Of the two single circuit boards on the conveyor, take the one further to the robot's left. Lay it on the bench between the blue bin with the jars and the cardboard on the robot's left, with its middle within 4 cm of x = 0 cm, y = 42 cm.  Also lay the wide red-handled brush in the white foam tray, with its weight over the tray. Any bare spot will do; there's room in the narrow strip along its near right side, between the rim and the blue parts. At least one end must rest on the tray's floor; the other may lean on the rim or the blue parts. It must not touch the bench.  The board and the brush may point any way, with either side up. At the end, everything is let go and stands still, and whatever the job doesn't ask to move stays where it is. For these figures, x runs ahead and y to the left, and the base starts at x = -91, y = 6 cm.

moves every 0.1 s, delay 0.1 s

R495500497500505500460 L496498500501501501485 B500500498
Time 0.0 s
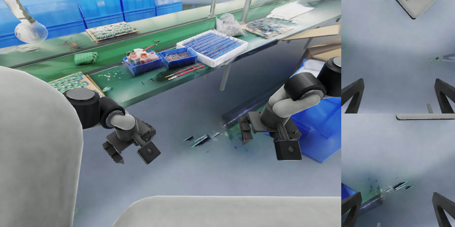C546 R569606321504600500400504503089e626539262 L477616320502600499428501430089e416528262

R491499494500511500460 L493496501502503501485
R488498491500512500460 L490495501502504502491
R493500493500508501469 L493496502503502501500
R492500493500508501485e499484497 L494495503503502501500e504486496
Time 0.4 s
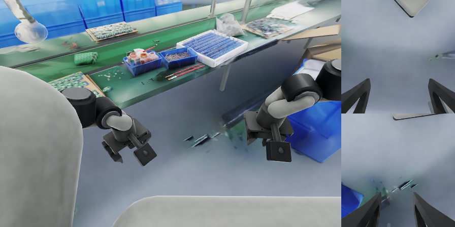C546 R565605319504600501401503516029e626536261 L474616319500600500426500433073e416526260

R491500492500512500495e497480497 L493493502503504501500e505484495
R490495497502512500500 L490490505504504502500
R491491501504513500500 L491488508506504502500
R491495496502515500500 L490490504504504503500
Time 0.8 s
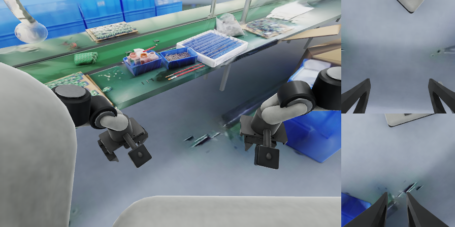C546 R561607314502600497406503533024e625531260 L471613319499600503422501437073e417521258

R493492501503512500500 L492492503503503502500
R493490505504512500500 L495491502503504502500
R491493500503513500500 L495489502504504502500
R491494499502512500500 L495489503504504501500e505486492
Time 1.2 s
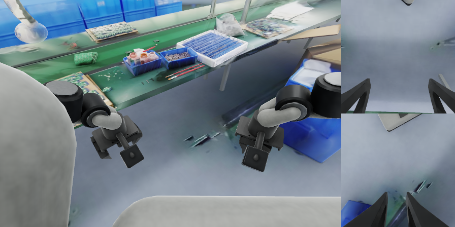C546 R558607312502600497413504549024e623526259 L467611319495600506420500440073e417518256

R493491504504511500500 L496490503504504501500e506487493
R494493502503510501500 L494490505504503502500
R495493501502509501500 L498488508504503501500
R495493502502509501500 L498492503503503501500
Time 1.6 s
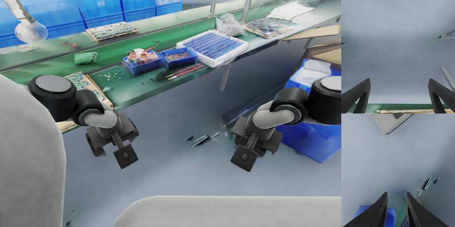C546 R556605311502600498422503563024e622522259 L466607319494599510416500445073e418514252

R495494501502508501500 L498493502503503501500
R496494501502507500500 L498493502503502501500
R497494502501507500500 L500493502502502500500
R497494502501507501500 L501493501502503500500
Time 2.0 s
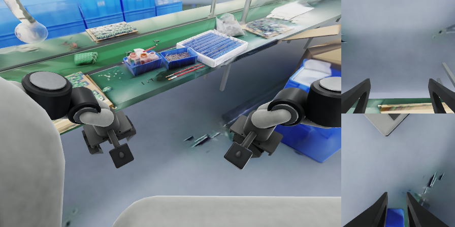C546 R554604311501600498429502571024e620520259 L464606320492599512415500447073e419513251

R497495501501507501500e495489499 L500494501502502501500
R498495501502506501500e494488500 L501494502502502501500
R499490505503511500500 L501490502503504501500e506491495
R499487505503517500500 L499486501504506502500e507488491
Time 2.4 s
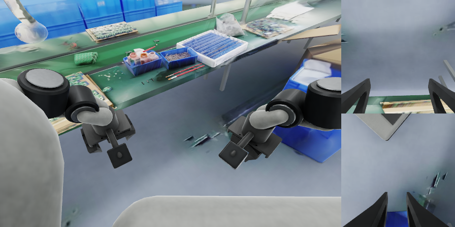C546 R553603309500600498436502577024e619518259 L463604319492599514414500449073e419512249

R497492500501511500500 L499487506504504502500
R496495501501503501500 L501490510504501501500
R500498503 L501498504
R501498503 L501499502
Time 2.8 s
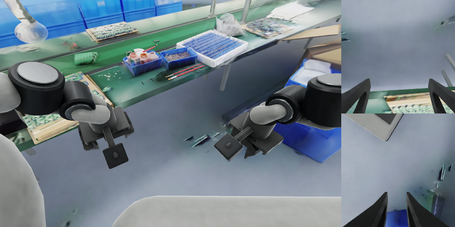C546 R552601310500600498446502584024e619517260 L463600319490598517412499453073e421509247

R501498502
R501498502
R501498502
R501498502
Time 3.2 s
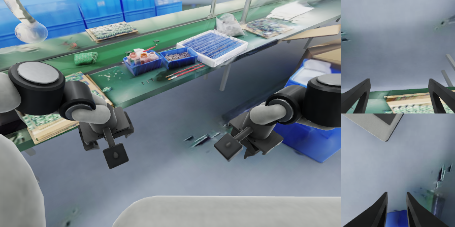C546 R552601310499600498446501584024e619517260 L463600319490598517412499453073e421509247

R501499502
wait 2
B505500500
B510501500
B514501500
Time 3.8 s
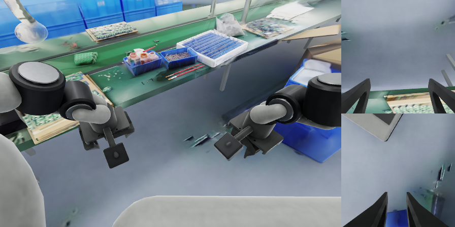C546 R552601310499600499446501584024e619517260 L463600320490598517412500453073e421509248

B518502500
B519502500
B519503500
B519503500
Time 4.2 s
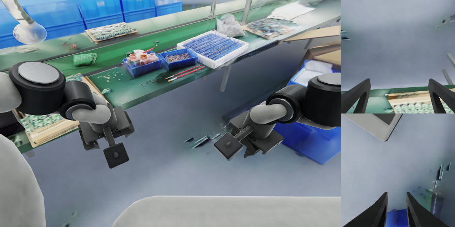C546 R552601310499600499446501584024e619517259 L463600320490598518412500453073e421509247

B519503500
B519503500
B519503500
B519503500
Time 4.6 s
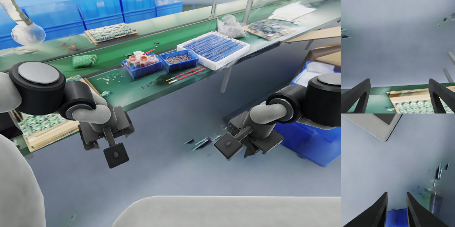C546 R552601310499600499446501584024e619517259 L463600320490598518412500453073e421509247

B519503500
B519502500
B519502500
B519502500
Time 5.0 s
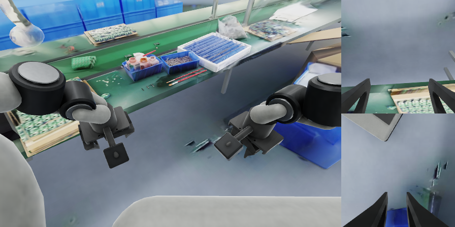C546 R552601310499600499446501584024e618517260 L463600320490598518412500453073e421509247

B519503500
B519503500
B519503500
B519503500
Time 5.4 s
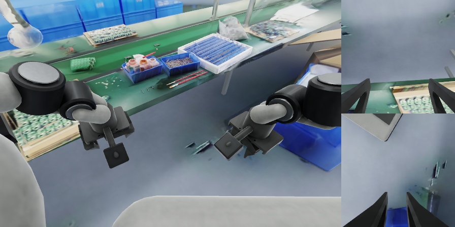C546 R552601310499600499446501584024e619517260 L463600320490598518412500453073e421509247

B520503500
B520503500
B520503500
B519502500
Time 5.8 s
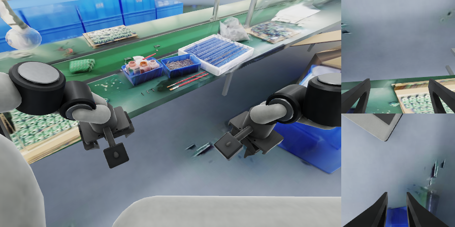C546 R552601310499600499446501584024e619517259 L463600320490598518412500453073e421509247

B519502500
B519502500
B519503500
B519503500
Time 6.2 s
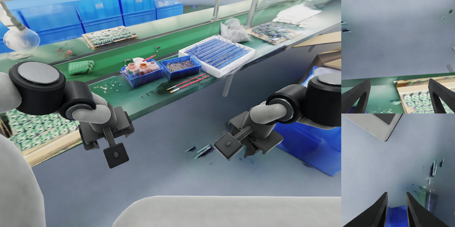C546 R552601310499600499446501584024e619517259 L463600320490598518412500453073e421509247

B519503500
B519503500
B519503500
B519503500
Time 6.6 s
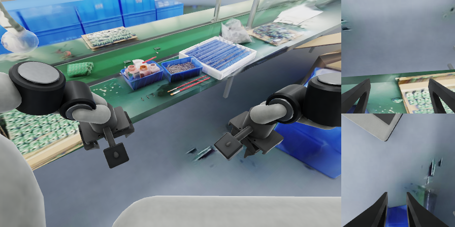C546 R552601310499600499446501584024e619517260 L463600320490598518412500453073e421509247

B519503500
B519503500
B519502500
B519502500
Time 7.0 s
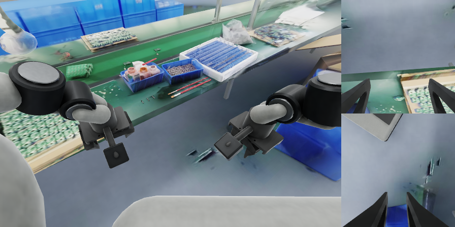C546 R552601310499600499446501584024e619517260 L463600320490598518412500453073e421509247

B519502500
B519503500
B519503500
B519503500
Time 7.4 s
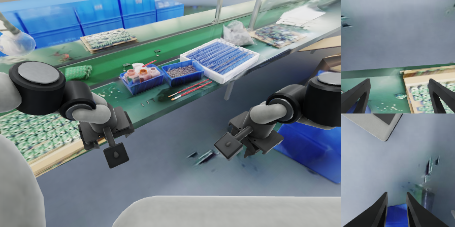C546 R552601310499600499446501584024e619517260 L463600320490598518412500453073e421509247

B519503500
B520503500
B520503500
B520503500
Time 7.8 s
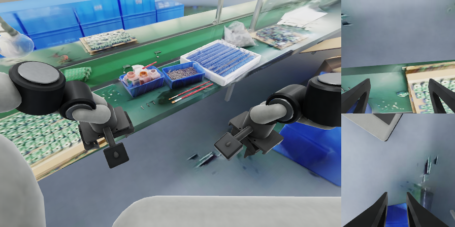C546 R552601310499600499446501584024e619517259 L463600320490598518412500453073e421509247

B519503500
B519502500
B519502500
B519502500
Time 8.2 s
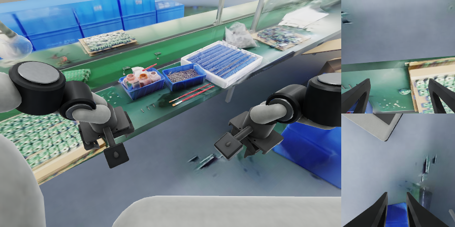C546 R552601310499600499446501584024e619517260 L463600320490598518412500453073e421509247

B519503500
B519503500
B519503500
B519503500
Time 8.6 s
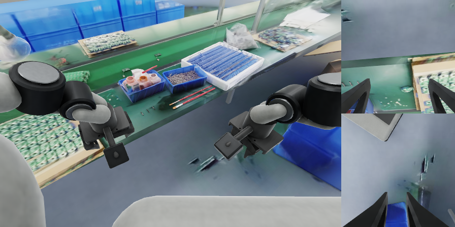C546 R552601310499600499446501584024e619517260 L463600320490598518412500453073e421509247

B519503500
B519503500
B519503500
B519502500
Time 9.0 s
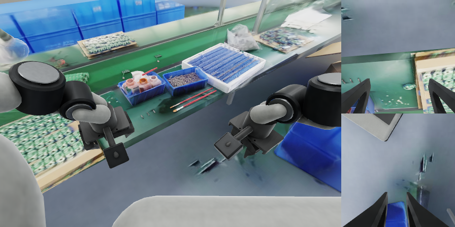C546 R552601310499600499446501584024e619517260 L463600320490598518412500453073e421509247

B519502500
B519502500
B519503500
B519503500
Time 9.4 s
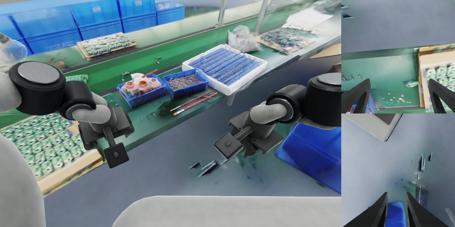C546 R552601310499600499446501584024e619517260 L463600320490598518412500453073e421509247

B519503500
B519503500
B520503500
B520503500
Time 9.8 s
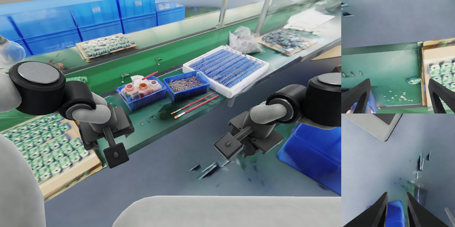C546 R552601310499600499446501584024e619517260 L463600320490598518412500453073e421509247

B520503500
B519502500
B519502500
B519502500
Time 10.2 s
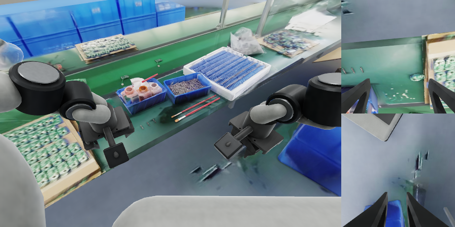C546 R552601310499600499446501584024e619517260 L463600320490598518412500453073e421509247

B519503500
B519503500
B519503500
B519503500
